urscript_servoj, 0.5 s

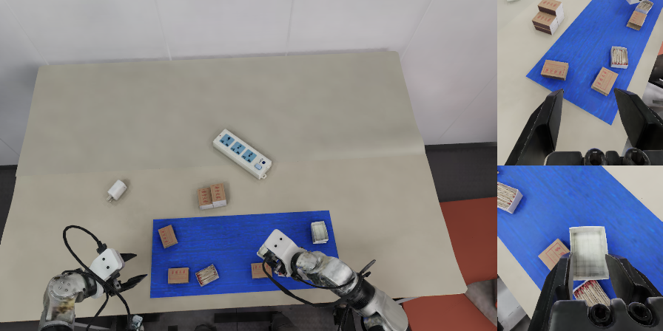R joints -46 -47 36 -20 65 67 -1, 282 -48 59, 36 49 -79, 80 -60 -1, 31. L joints 19 103 -11 12 -74 -15 -60, 242 264 121, 43 -66 -62, -83 -56 1, 49. Camera 60 19 1020, 44 -1 -90, 0 -100 1
servoj([-0.8055, -0.8235, 0.6216, -0.3472, 1.1377, 1.1751, -0.0154]) # right
rq_move(157) # right
servoj([0.3335, 1.7993, -0.1912, 0.2045, -1.2947, -0.2590, -1.0557]) # left
rq_move(101) # left

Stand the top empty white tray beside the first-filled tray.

servoj([-0.9718, -0.7409, 0.9400, -0.2544, 0.8230, 0.9522, 0.3943]) # right
rq_move(159) # right
rq_move(100) # left
